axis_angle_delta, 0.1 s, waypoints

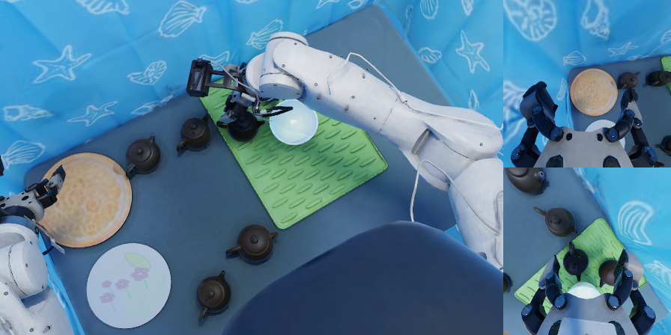R 575 -128 108, 35 34 -87, 78 -61 8, 104. L 560 293 223, 76 -12 -64, -15 -99 0, 120. Camera 193 21 1029, 23 -13 -97, -49 -87 0

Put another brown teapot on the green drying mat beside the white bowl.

right position: -0.7 8.7 -1.7; rotation: -0.04 -0.09 1.00 28.0; gripper: 10.4
left position: 0.0 0.0 0.0; rotation: -0.06 -0.31 -0.95 0.1
